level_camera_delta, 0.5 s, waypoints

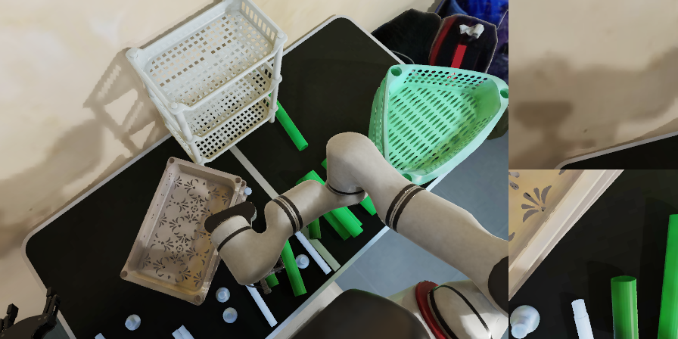R 27 795 27, 14 99 -7, 91 -10 39, 48. L -403 659 -32, -34 58 74, 91 2 41, 63. Camera 908, 0 95 33, 100 0 0

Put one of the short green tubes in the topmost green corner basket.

R498510494499497498499
